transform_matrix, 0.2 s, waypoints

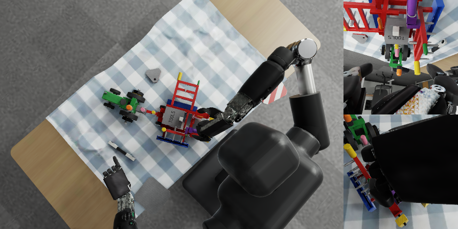R 267 7 228, 56 33 -76, -54 84 -4, 80, tips 14 -3 146, -3 99 140, -2 40 81, -17 39 79, -33 39 78. L 381 325 143, 64 -29 -71, 57 -45 69, 41, tips 6 21 147, 21 85 138, 14 40 79, 28 40 75, 44 41 72. Camera 292 112 1104, 7 -7 -99, -70 -72 0
right matrix: -0.630 -0.540 0.558 0.267 -0.433 0.841 0.325 0.007 -0.645 -0.036 -0.764 0.228; gripper: 0.080; thumb: 0.014 -0.003 0.146; index: -0.003 0.099 0.140; middle: -0.002 0.040 0.081; ring: -0.017 0.039 0.079; little: -0.033 0.039 0.078
left matrix: 0.524 0.568 0.635 0.381 0.843 -0.450 -0.293 0.325 0.120 0.689 -0.715 0.143; gripper: 0.041; thumb: 0.006 0.021 0.147; index: 0.021 0.085 0.138; middle: 0.014 0.040 0.079; ring: 0.028 0.040 0.075; little: 0.044 0.041 0.072

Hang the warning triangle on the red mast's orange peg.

right matrix: -0.723 -0.404 0.561 0.329 -0.307 0.915 0.264 0.017 -0.620 0.018 -0.785 0.203; gripper: 0.086; thumb: 0.014 -0.002 0.146; index: -0.003 0.098 0.141
left matrix: 0.531 0.565 0.631 0.381 0.839 -0.455 -0.299 0.325 0.118 0.688 -0.716 0.143; gripper: 0.047; thumb: 0.006 0.022 0.147; index: 0.021 0.084 0.137
